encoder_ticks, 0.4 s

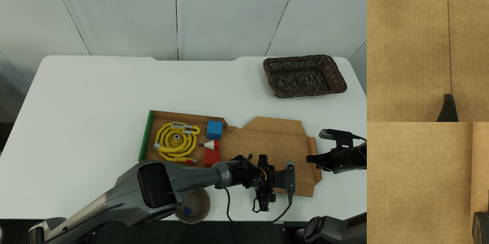R joints -37 100 -34 23 20 -51, 225 -445 32, 18 2 -98, -14 -99 -5, 4. L joints -70 145 -105 -24 22 50, 160 -268 25, 2 -58 -82, -98 14 -12, 56. Camera -1 17 750, 49 -1 -87, -2 -100 0
1624,3187,1659,2313,2280,1468,4,1247,3695,855,1775,2304,2612,56

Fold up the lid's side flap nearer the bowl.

1624,3188,1666,2322,2278,1457,0,1248,3696,859,1784,2302,2614,57
